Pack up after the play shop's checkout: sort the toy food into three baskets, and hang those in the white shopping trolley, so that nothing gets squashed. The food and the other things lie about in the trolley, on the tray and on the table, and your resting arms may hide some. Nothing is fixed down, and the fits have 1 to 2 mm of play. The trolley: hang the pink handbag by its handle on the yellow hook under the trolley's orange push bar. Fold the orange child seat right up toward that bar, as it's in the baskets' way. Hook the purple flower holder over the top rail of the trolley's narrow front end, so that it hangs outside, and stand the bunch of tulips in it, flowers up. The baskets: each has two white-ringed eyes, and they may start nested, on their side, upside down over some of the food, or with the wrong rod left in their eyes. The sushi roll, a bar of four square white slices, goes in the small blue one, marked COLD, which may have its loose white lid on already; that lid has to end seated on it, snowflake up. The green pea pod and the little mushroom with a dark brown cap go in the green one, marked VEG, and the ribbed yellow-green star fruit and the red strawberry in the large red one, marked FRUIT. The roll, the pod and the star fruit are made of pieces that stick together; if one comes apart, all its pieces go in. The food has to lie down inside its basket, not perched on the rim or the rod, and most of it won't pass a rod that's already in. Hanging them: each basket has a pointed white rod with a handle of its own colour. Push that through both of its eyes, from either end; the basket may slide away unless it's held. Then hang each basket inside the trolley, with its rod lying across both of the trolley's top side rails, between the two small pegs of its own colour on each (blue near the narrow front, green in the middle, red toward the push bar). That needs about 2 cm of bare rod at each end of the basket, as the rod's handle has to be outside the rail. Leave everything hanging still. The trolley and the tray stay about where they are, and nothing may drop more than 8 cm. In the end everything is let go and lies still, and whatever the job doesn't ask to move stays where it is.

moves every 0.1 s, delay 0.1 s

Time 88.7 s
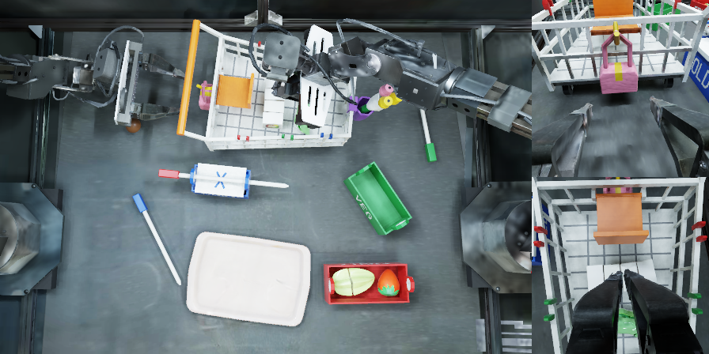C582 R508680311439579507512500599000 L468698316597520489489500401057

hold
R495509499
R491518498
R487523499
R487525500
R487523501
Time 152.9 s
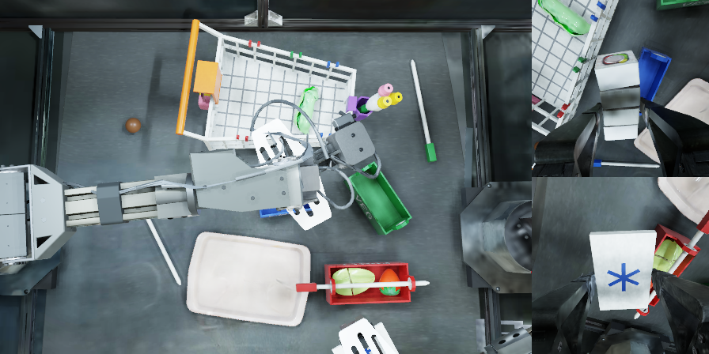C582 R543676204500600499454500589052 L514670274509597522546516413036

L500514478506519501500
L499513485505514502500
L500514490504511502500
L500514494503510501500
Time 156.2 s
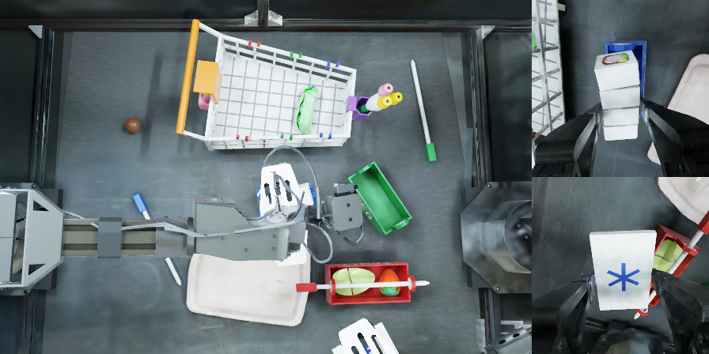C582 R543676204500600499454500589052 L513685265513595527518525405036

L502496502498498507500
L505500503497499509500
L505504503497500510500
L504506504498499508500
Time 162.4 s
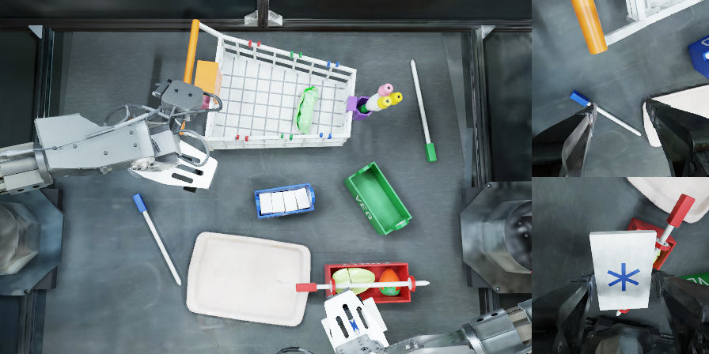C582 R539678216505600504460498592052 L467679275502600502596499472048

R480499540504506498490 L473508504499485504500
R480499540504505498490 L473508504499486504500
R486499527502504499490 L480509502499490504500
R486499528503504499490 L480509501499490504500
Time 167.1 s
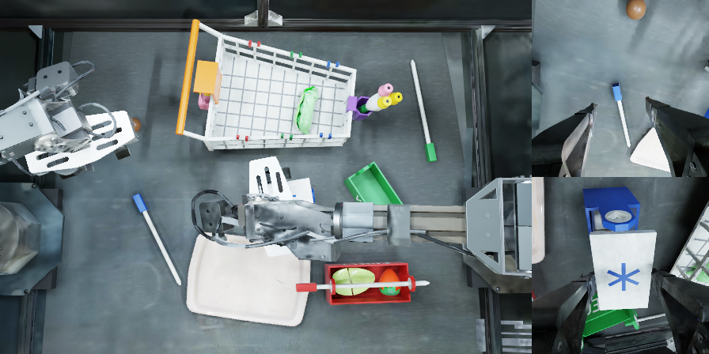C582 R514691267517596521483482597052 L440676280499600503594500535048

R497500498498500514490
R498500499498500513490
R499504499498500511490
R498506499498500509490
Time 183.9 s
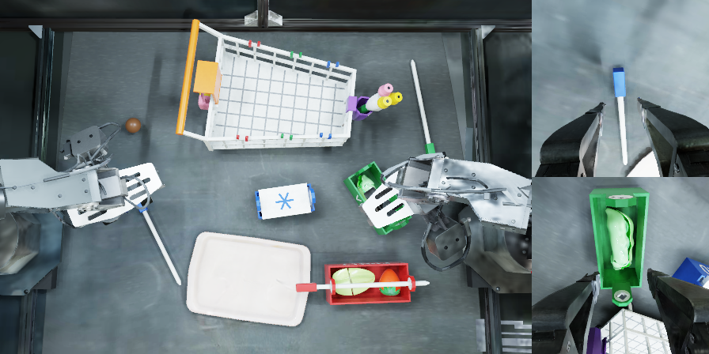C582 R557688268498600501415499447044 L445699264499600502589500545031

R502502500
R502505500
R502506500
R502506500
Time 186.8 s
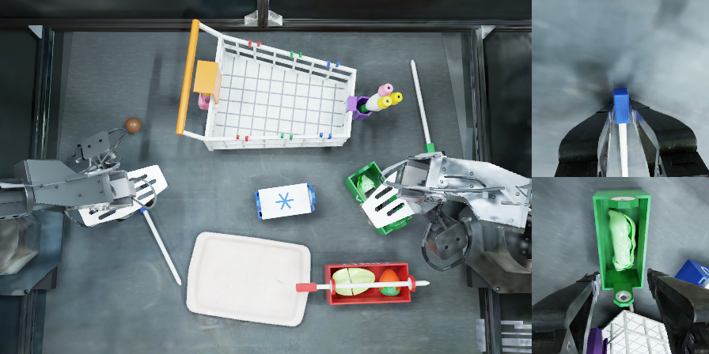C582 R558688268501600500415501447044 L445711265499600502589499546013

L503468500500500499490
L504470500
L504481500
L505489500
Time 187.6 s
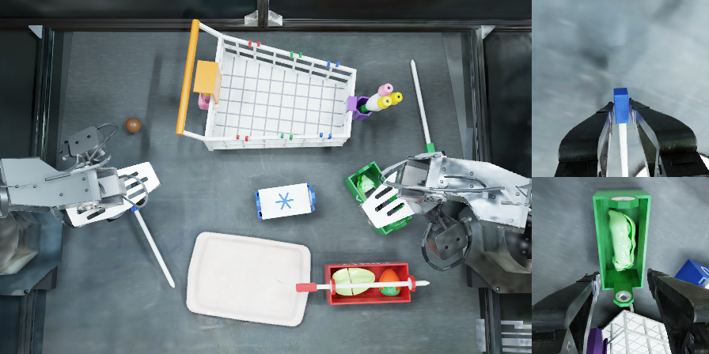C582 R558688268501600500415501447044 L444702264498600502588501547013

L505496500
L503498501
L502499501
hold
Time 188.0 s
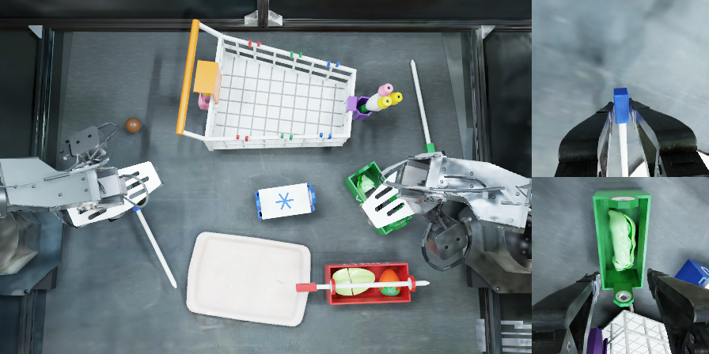C582 R558688268501600500415501447044 L445701264500600502588499547013

hold
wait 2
R500500500500523500500 L500499499499496500490
R500500501500547500500 L500498499498491501490
R500500500500559500500 L500497497496485501490
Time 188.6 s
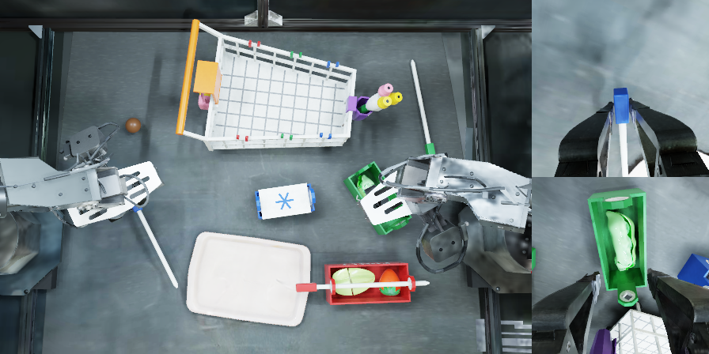C582 R558688268501600500407501463044 L445700264500600501587499549013

R498500500500561501500 L500497496495481501490
R498500500500562501500 L500497495494478501490
R497500499500562501500 L501496494494477501490
R491498499498542503500 L500496494493478502490
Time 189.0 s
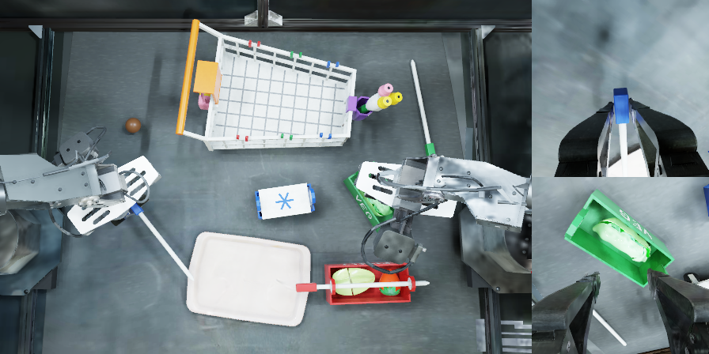C582 R559689268501600500409501542044 L446699262499600496574503567013

R486496499497522506500 L500496494493478502490
R481494500495515510490 L502496494493477502490
R478493501494517512490 L502496494493477503490
R478495501493519513488 L501498494493478504490
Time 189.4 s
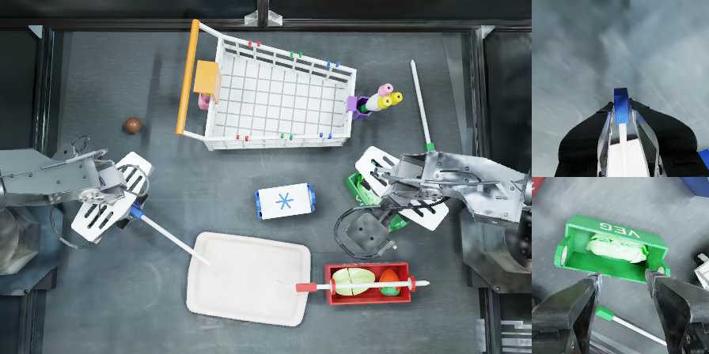C582 R555688268495600496427499569038 L446698260500599488553511584013

R479497500493520512493 L501500493493478505490
R480499500493520511490 L502501494492478505490
R480502499493520510493 L503500494492478505490
R480504499493520510500 L504500495492477505490
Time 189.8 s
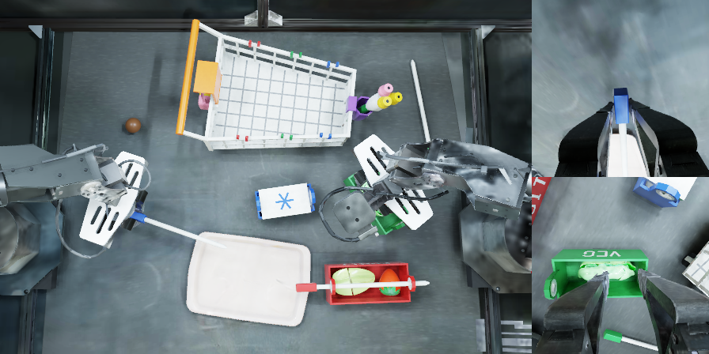C582 R548687268481598492443496582026 L448697258500598481533518593013

R480505499493521510500 L504499495492477505490
R481507498493521510500 L505500497492478505490
R482508497493519510500 L505501497492479505490
R488506497495513507500 L504501499494485504490
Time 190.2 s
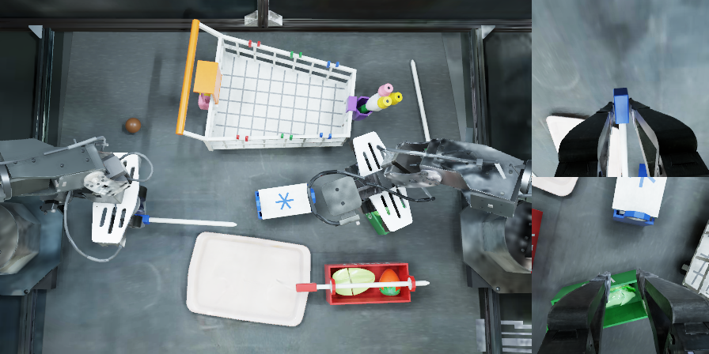C582 R541688268467594490465497594023 L450696256502596473506527596013

R490505499496512506500 L504501499495488503490
R490505500496513507500 L505500499496489503490
R494504500497510505500 L503501499496492503490
R495504499498506503500 L504501499497495502490
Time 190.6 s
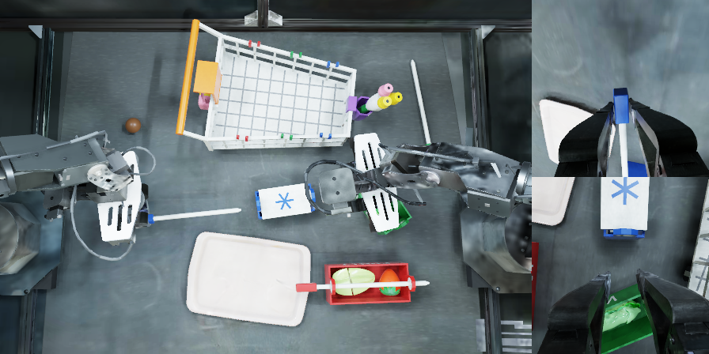C582 R536689268456590492482500598023 L452695256505595468490532594013

R496505499499503501500 L505501500498497502490
R495506499 L507501501
R495506498500501501500 L507501500499499501490
R494506497 L507501499
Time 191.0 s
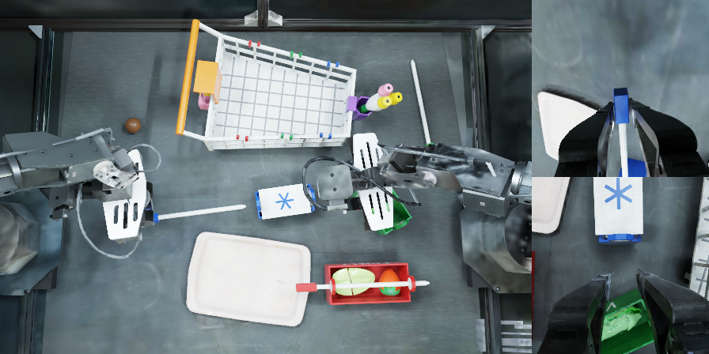C582 R535691269455589493485500599023 L454695256505594467488533594013

R495503497 L504502499
R497502497 L502502498
R498501498 L500502498
R498500497 L500502498
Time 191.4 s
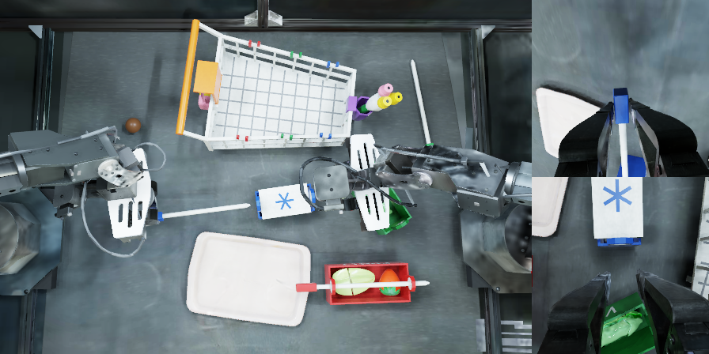C582 R534692269455589493486500599023 L456695257506594468488533594013

R498500498 L499502497
R498499498 L499502497
R499500498 L499502498
hold
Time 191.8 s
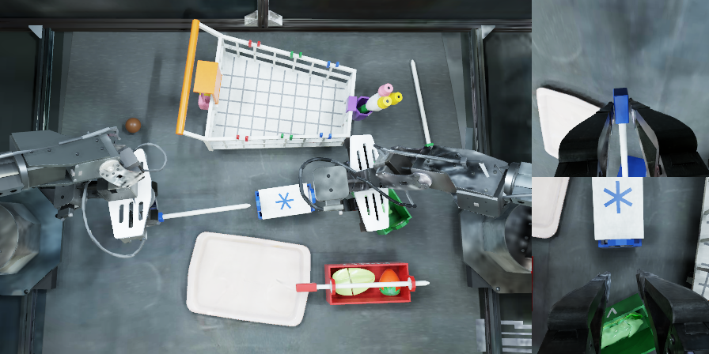C582 R533692269454589493486500599023 L456695257505594467487533593013

hold
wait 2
R496508499500501501500 L502500501501500500490
R493515498 L503500502
R494516498 L504500502
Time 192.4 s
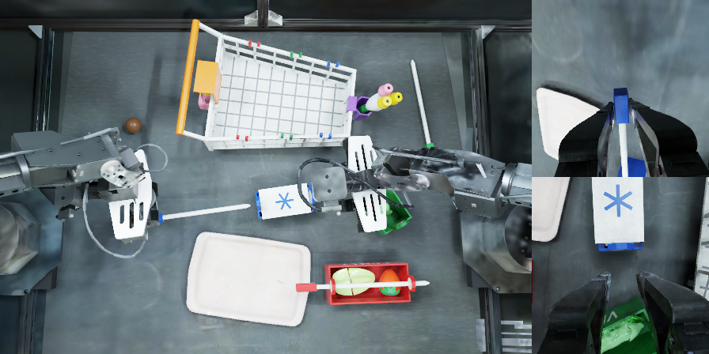C582 R532693268453588494486500599023 L456695256505594467487534593013

R494513499499499500500 L506499502
R494511499 L505499501
R494509500500500501500 L504499501
R494505501 L504499501
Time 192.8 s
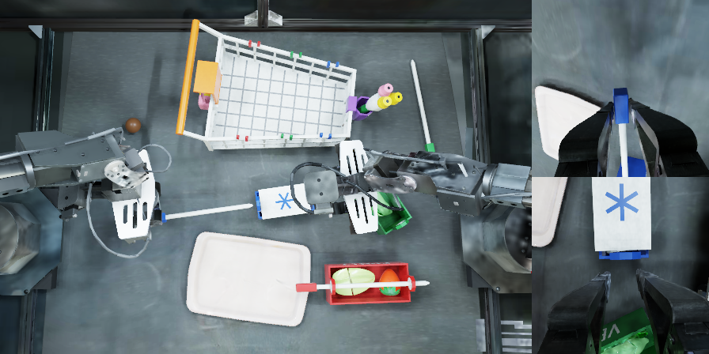C582 R530698267453588493486501599023 L457695256505594467487533593013

R495504500 L504499502
R497506499 L505499501
R497507499 L505499501
R498506499500500499500 L505499501
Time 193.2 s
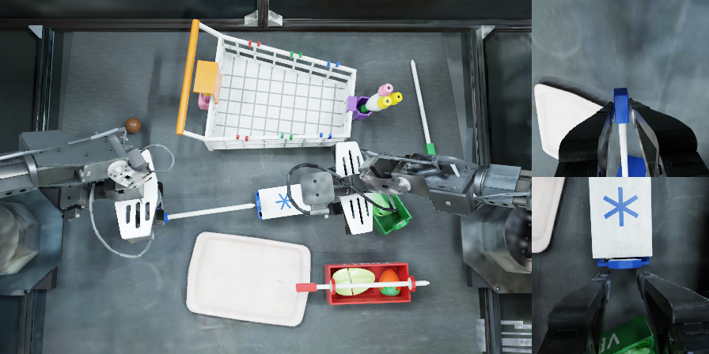C582 R528700267452588493486500599023 L458695256505594467487533593013

R500504500 L504499501
L502498501
L501499501
L502499502
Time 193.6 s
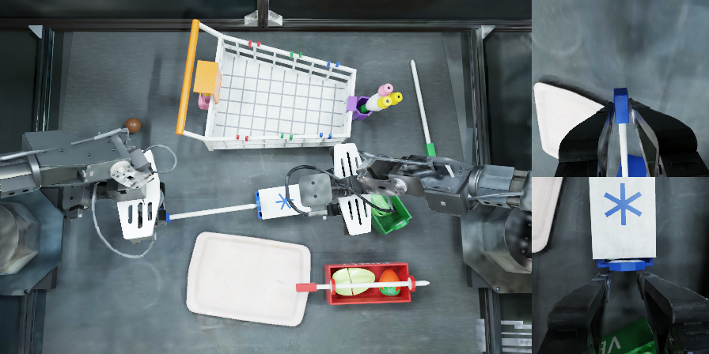C582 R529702267453588493486500599023 L459695256505594467487533593013

L502499502
hold
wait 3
L504500501
L507500502
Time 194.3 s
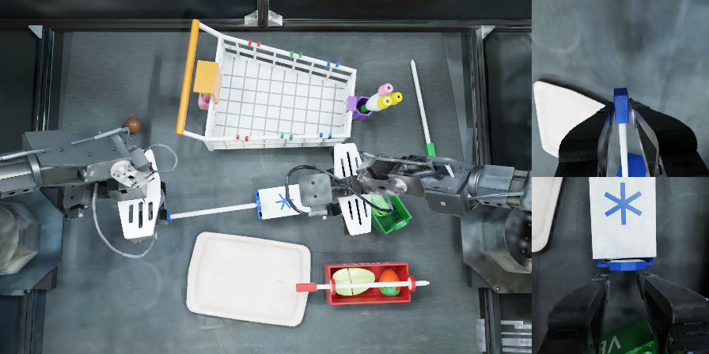C582 R529702267453588493486500599023 L459695257505594467487533593013

L513499502
L516499502
L521499502
L524499503
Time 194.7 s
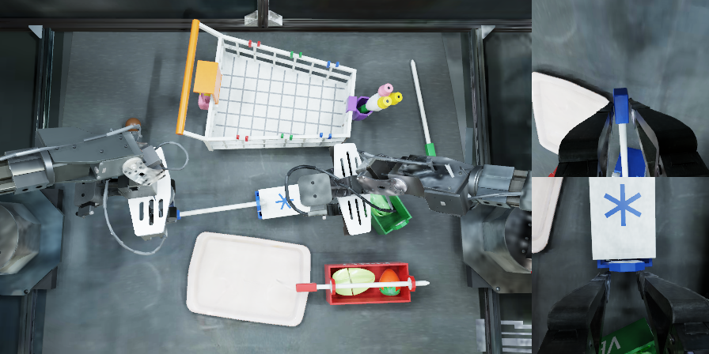C582 R528702267453588493486500599023 L463695258505594468487533593013

L525498503
L526498503
L524499503
L522498502
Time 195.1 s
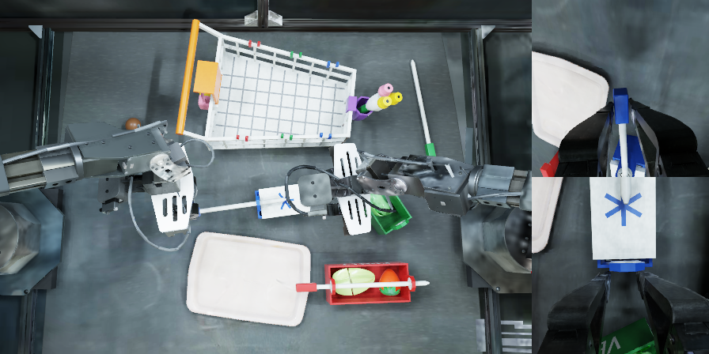C582 R528702267453588493486500599023 L473695259505594467487533593013

L517498502
L513498501
L512498501
L508498500
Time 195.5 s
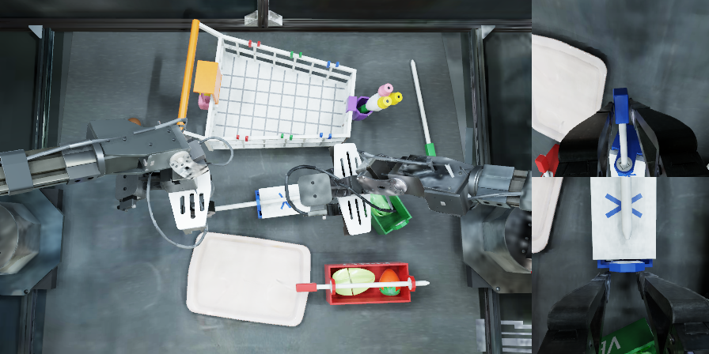C582 R528702267453588493486500599023 L479695260505594467487533593013

L507498500
L507498500
L506498500
L507498499
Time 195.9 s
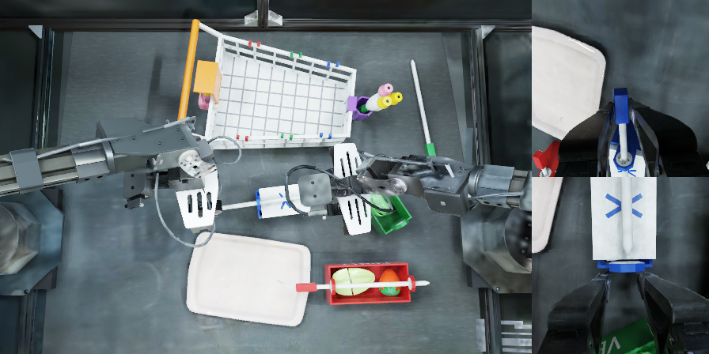C582 R528702267453588493486500599023 L482695261505594467487533593013

L508498499
L506498499
L503498499
L501498499
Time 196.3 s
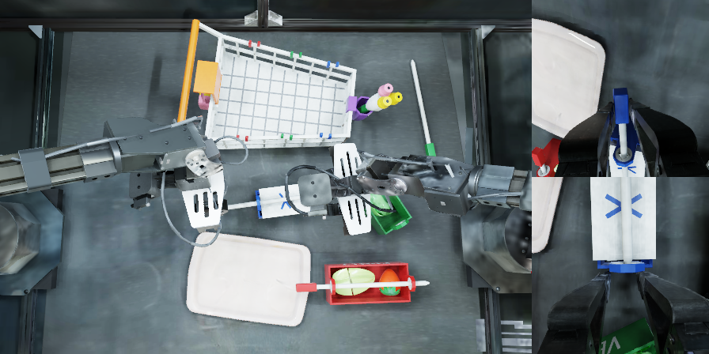C582 R528702267453588493486500599023 L484695261505594467487533593013

L501498499
L500498498
L500498498
hold
hold
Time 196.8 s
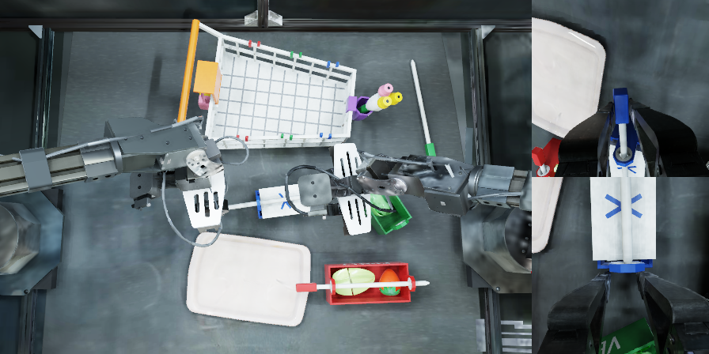C582 R528702267453588493486500599023 L484695260505594467486533593013

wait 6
L504499501
L508499502
L512500503
L516502504
L515504504
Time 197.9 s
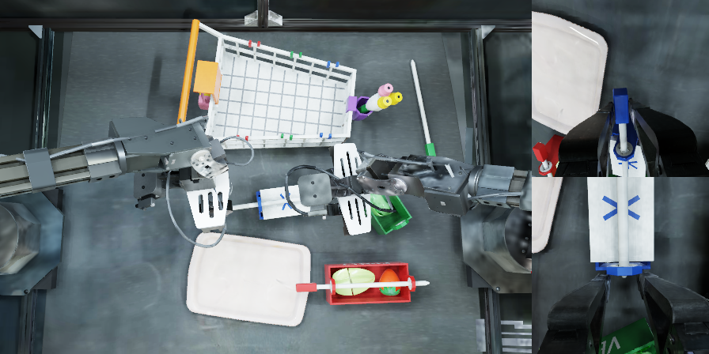C582 R528702267453588493486500599023 L487694261505594468487533594013

L513504503
L510504502
L507504502
L505504502
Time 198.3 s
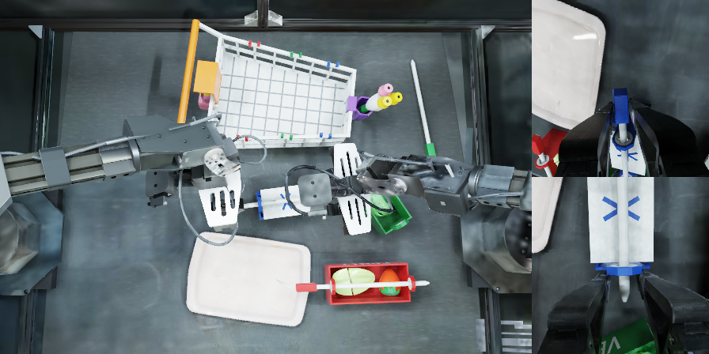C582 R528702267453588493486500599023 L491694261505594468487533594013

L503504502
L502504501500500501516
L502503501500500501516
L501503501500499501512
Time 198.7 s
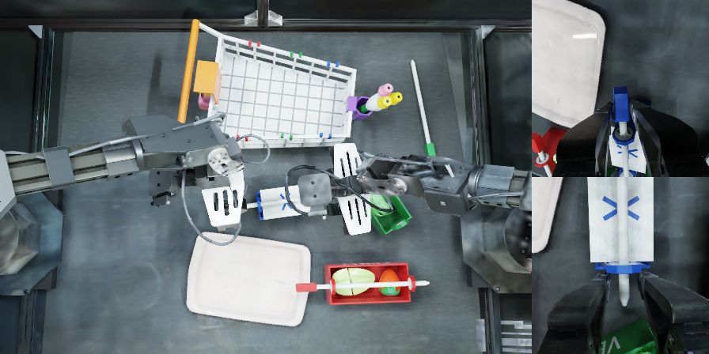C582 R528702267453588493486500599023 L492694261506594468488533594021

L500505501
L499505501
L499504502
L500489506
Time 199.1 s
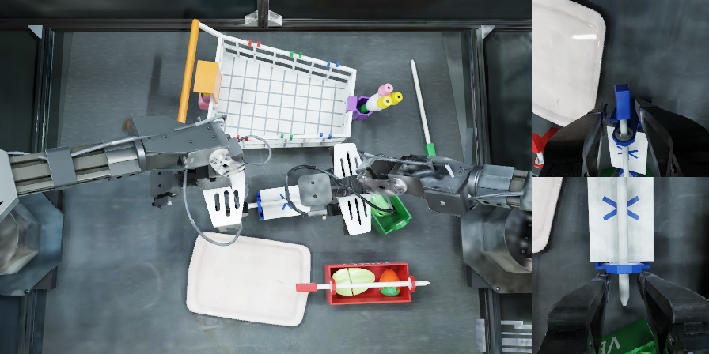C582 R528702267453588493486500599023 L492694261505595468487533594027

L499476512500499499500
R508491500 L497463516502502497500
R516481501 L495453519504505496500
R516471504 L488445522506509496507
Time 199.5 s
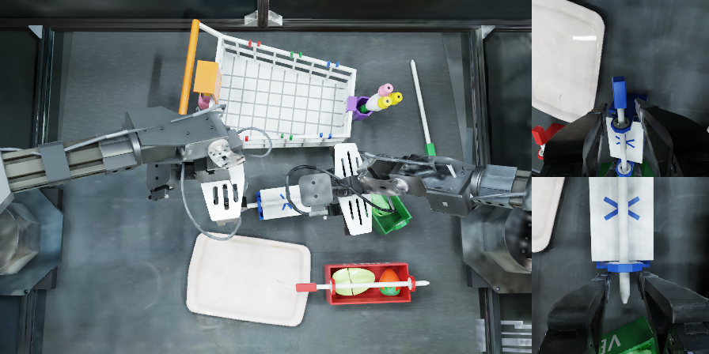C582 R529700267453588493485500599023 L491688264504595468488532594027

R514469505501501500500 L482441526507510496507
R507475503501500495500 L477449527507509496507
R500479500502499491500 L474460527506508496500
R496481499502499489500 L473466525506508497500
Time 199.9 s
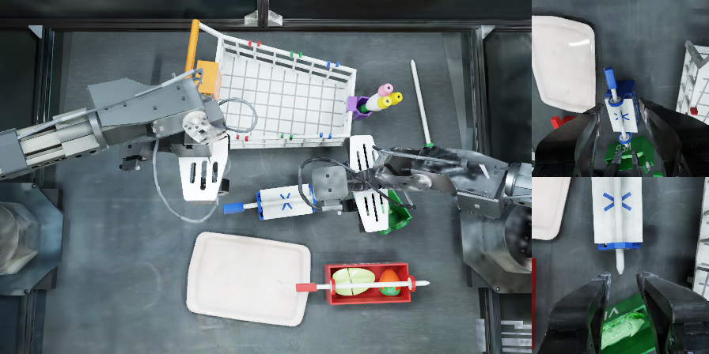C582 R533691268456590494487501599023 L485671272504597474501526597036

R487481496503498488500 L470475525505508498500
R481482496503498486500 L466481525505507499500
R477483496503498485500 L463487525505507499500
R484488497502498490500 L473492516503504500500
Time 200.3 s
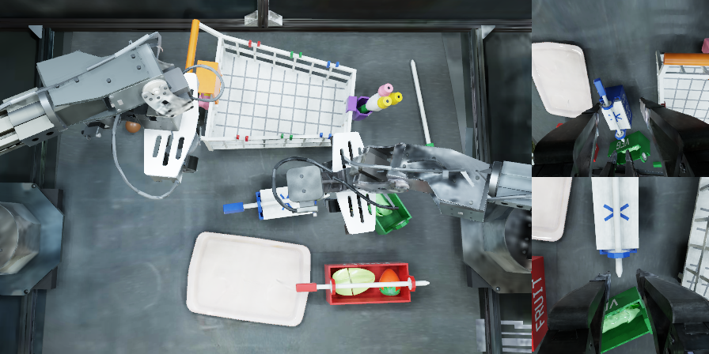C582 R529684268470595496487501599023 L476663280504598480512520597037

R482491496502499490500 L473497516503504500508
R477492497503499489500 L468500519504506500508
R472492495503499487500 L463501524505507499500
R476498494502499488500 L462506526505507499500
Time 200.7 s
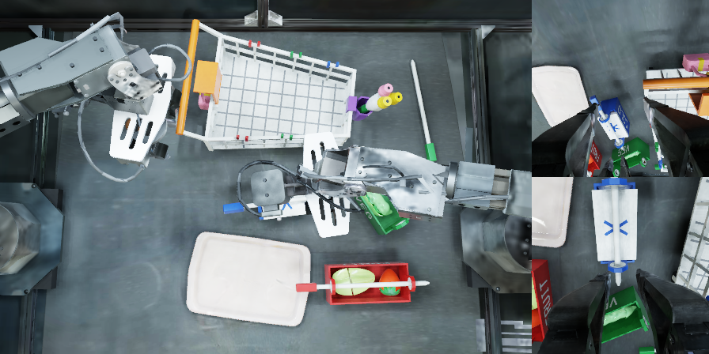C582 R522681267484599498487500599023 L466662286503599484519516597044

R480504496502499489500 L463512524505507500500
R483506497502499490500 L463516523505507500500
R489503498502499494500 L475511514503504500500
R493505497 L477515513503504500500
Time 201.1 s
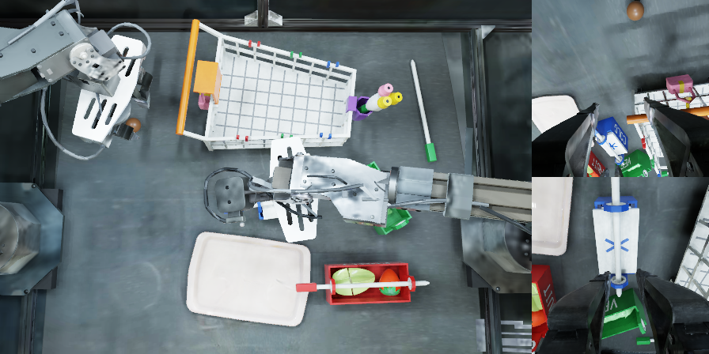C582 R515683266498600500487500599023 L455665294503599489528510595044

R495508498 L475523513504507501500
R495511498 L471529517505507501500
R497507498 L479520512504504501500
R499503498 L483523509503504501500
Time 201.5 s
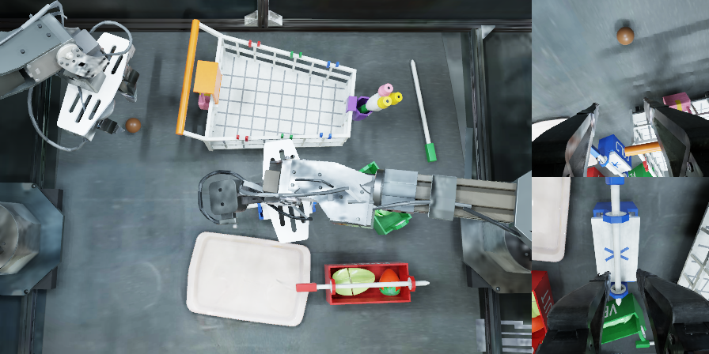C582 R514686266499600500487500599023 L447672298502600493535506593044

R501501497 L484530507503506501500
R502501497 L482537509503507501500
R502501497 L484532507502505502500
R502501497 L488531504501505502500
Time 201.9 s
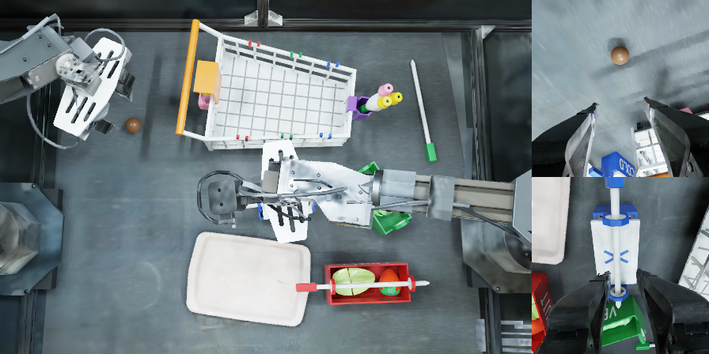C582 R513687266499600500487500599023 L443681301502600497541502591044

R501500498 L492529502502506502500
L493528502502505502500
L495523501502505502500
L495520500501504502500
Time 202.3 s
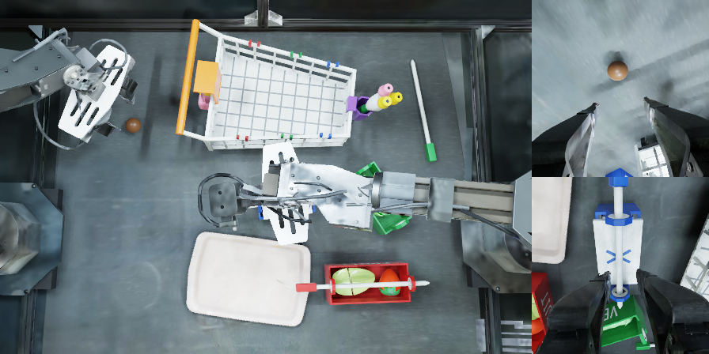C582 R514687266499600501486499599023 L442689303501600500546500589044

L495516499500504502500
L496514499
L496513499
L496513499
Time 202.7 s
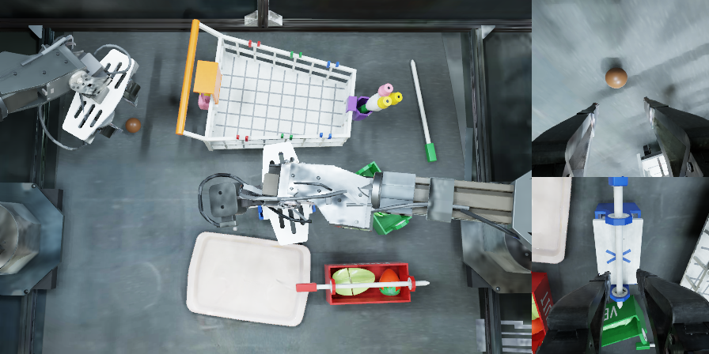C582 R514687266500600501486499599023 L441693303501600501548499588044

L496514499
L496514499500501501500
L496511499
L496507498
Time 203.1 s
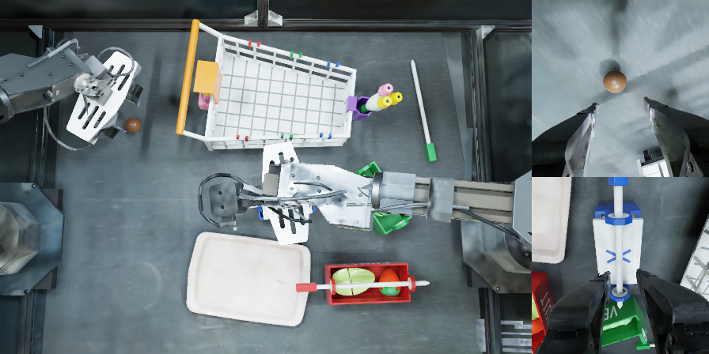C582 R514687266500600501486499599023 L442696303502600501549498587044

L495506498
L495505497
L495505497
L496505498
L496504499
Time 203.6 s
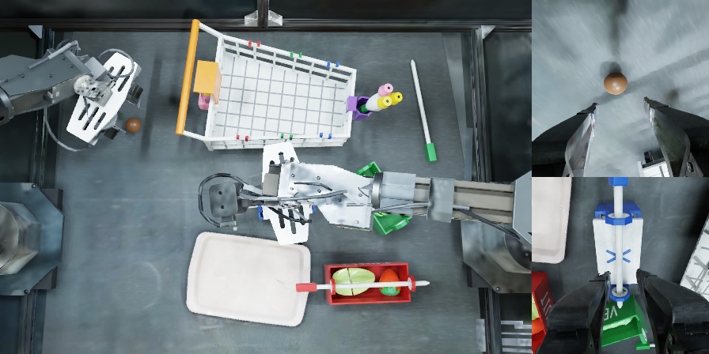C582 R514687266500600501486499599023 L441697303501600501549498587044

L497503499
L498502499
hold
hold
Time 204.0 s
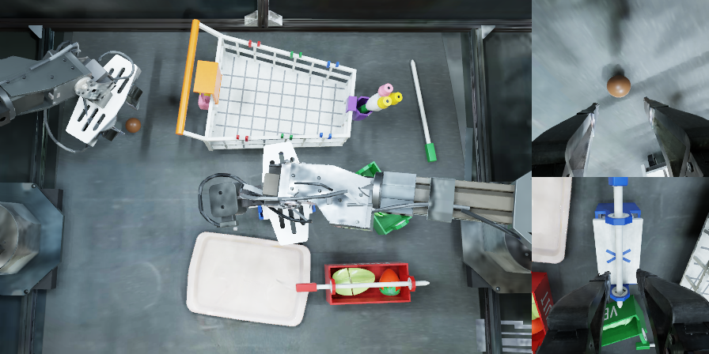C582 R514687266499600501486499599023 L441698303500600501550499587044

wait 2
R503513498499501498500
R506526497499502497500
R505529498
R503528498
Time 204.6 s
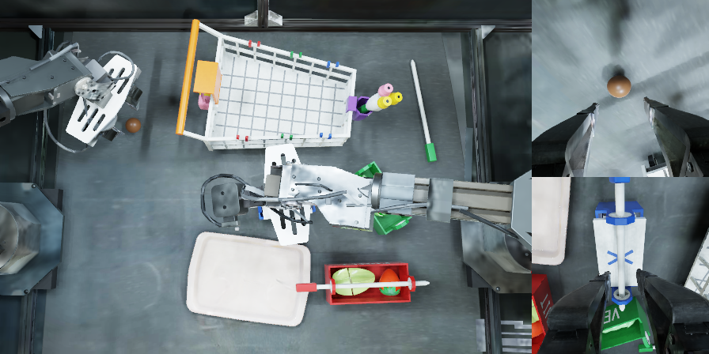C582 R514689265500600500487500599023 L441698303500600501550499587044

R502522498
R501517499
R501513499
R501510500
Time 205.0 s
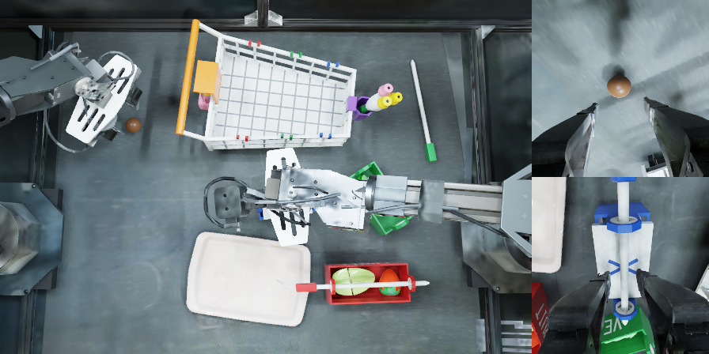C582 R515695265500600500488500599023 L441698303500600501550499587044

R499507500500500499477
R496504501500500500477
R496504501500500500490
R496505500500500500494
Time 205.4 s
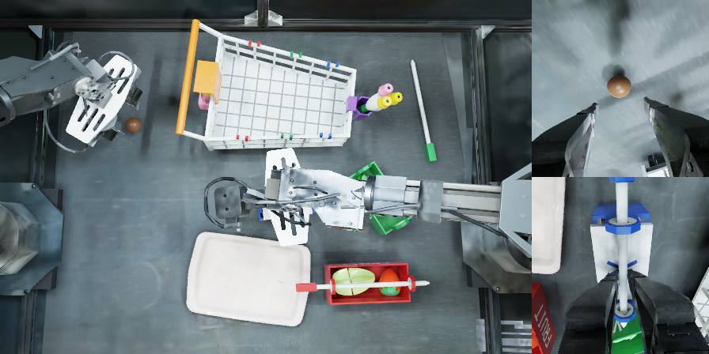C582 R515696265500600500488500599007 L441698303500600501550499587044

R496504500500500500494
R497504500500500500494
R497492500
R497479500
R498475500
R497473500
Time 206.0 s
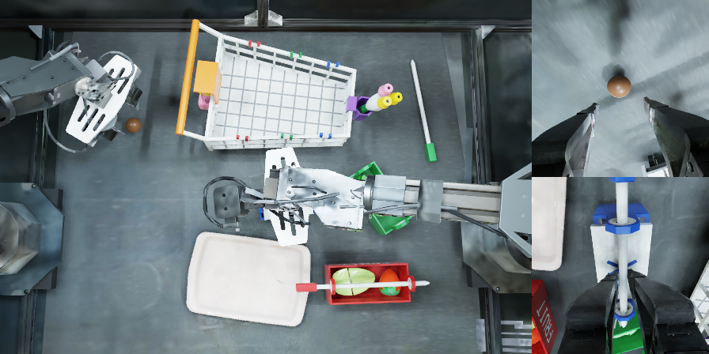C582 R515693265502600500488500599006 L441698303500600501550499587044

R495479501
R495486500
R496491500
R496492500
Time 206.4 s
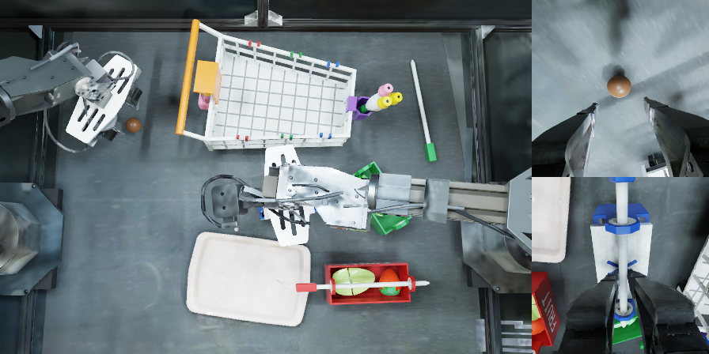C582 R515689265502600500488500599006 L441698303500600501550499587044

R496492501
R496492500
R497493500
R498496500
